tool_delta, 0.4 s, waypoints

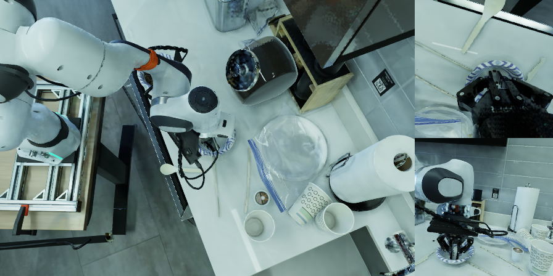R -13 1052 321, 0 100 0, -56 0 83, 19. Camera 1071, 0 95 30, 100 0 0

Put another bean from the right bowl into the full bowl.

R503503503500500500501
